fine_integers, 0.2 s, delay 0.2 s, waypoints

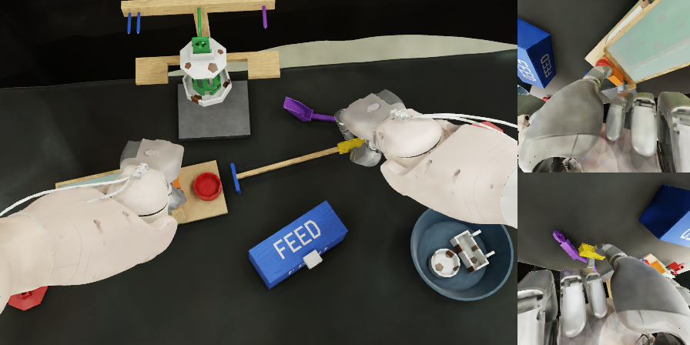R 533 -194 63, 0 2 -100, -100 -5 0, 10, tips -40 -88 195, -40 -105 194, -22 -78 97, -3 -80 91, 16 -86 80. L 496 109 80, 1 -2 -100, 99 11 0, 23, tips -43 81 194, -42 114 195, -25 79 98, -3 80 93, 15 86 83. Camera 169 10 1055, 32 -4 -95, -12 -99 0
53308,-19351,6258,-22610,21581,202,991,-3980,-8813,19465,-3953,-10513,19439,-2184,-7838,9746,-263,-7987,9090,1571,-8561,8030,49568,10928,7976,20753,23293,-215,2301,-4284,8056,19437,-4195,11426,19535,-2465,7856,9759,-287,8018,9349,1498,8554,8292

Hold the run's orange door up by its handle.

53272,-19415,6205,-22562,21654,273,0,-4003,-8779,19485,-3953,-10514,19439,-2184,-7838,9746,-263,-7987,9090,1570,-8563,8028,49553,10924,11604,20755,23265,-260,602,-4285,8056,19437,-4194,11426,19535,-2465,7856,9759,-288,8019,9347,1498,8554,8292
